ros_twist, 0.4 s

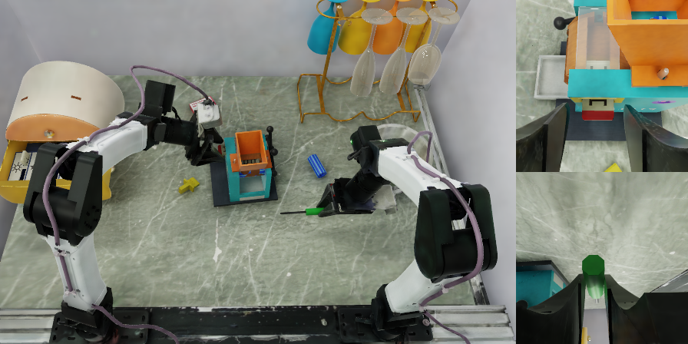R 253 -193 72, -4 27 -96, -100 -8 2, 16. L 395 58 123, 12 -90 -43, -99 -12 -1, 51. Camera -180 3 960, 52 -4 -85, -2 -100 3

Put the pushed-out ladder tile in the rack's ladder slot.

right_twist: {linear: {x: -0.055, y: 0.021, z: -0.099}, angular: {x: -0.03, y: 0.10, z: 0.06}}
right_gripper: {position: 0.000}
left_twist: {linear: {x: 0.000, y: 0.000, z: 0.000}, angular: {x: 0.00, y: 0.00, z: 0.01}}
left_gripper: {position: 0.052}
